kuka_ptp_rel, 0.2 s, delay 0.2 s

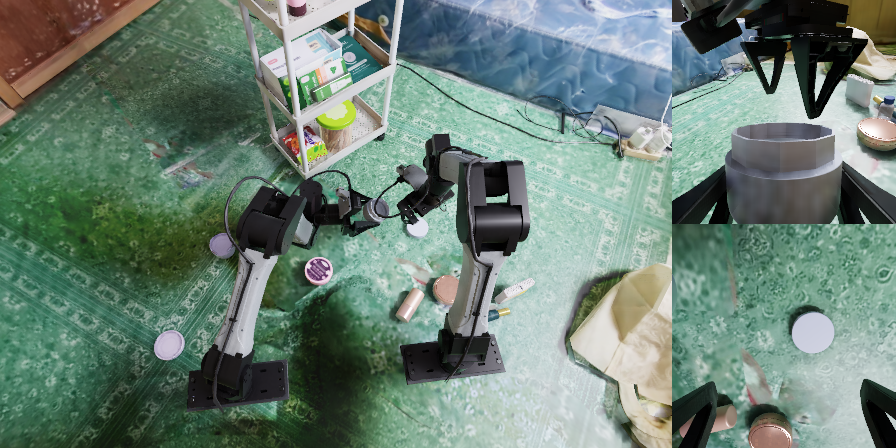R joints -6 118 73 -38 -9 -36, 387 -243 164, 12 13 -98, 52 -85 -5, 98. L joints -25 152 75 63 64 19, 395 -123 162, -1 -99 -11, -99 2 -10, 64. Camera -114 14 1070, 47 -3 -88, -11 -99 -2

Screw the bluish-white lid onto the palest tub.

R: PTP_REL {A1 -0.31, A2 2.90, A3 0.53, A4 -0.20, A5 1.66, A6 -4.14}
R: GRIP(97.7)
L: PTP_REL {A1 0.00, A2 0.00, A3 0.00, A4 0.00, A5 0.00, A6 0.06}
L: GRIP(24.0)
